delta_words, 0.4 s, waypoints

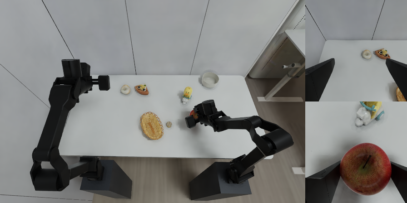R 238 855 460, -24 77 60, 93 0 37, 68. L -283 564 495, 2 62 78, 100 0 -2, 86. Camera 908, -2 83 55, 100 2 0

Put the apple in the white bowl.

R right 12 up 32 away 18 cw 3 close 26 L right 0 tipaway 0
